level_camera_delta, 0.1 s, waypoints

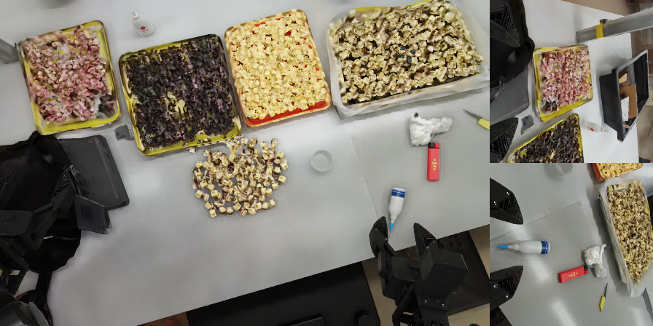R 250 794 -51, 14 75 65, 98 0 -20, 58. L -436 732 54, 0 59 81, 100 -1 1, 92. Camera 861, -6 99 9, 100 7 0

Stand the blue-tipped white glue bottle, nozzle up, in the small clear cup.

R502506503500501500494
